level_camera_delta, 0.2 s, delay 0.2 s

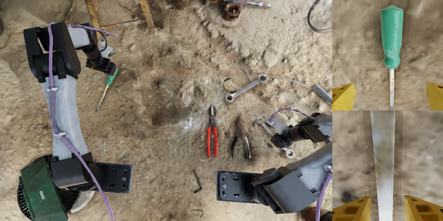R 489 858 105, 0 100 0, 80 0 60, 30. L -334 767 429, -5 100 0, 94 5 -34, 68. Camera 876, -4 96 28, 100 4 0

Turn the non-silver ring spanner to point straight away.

R503474502500500500470 L500498501501500499499
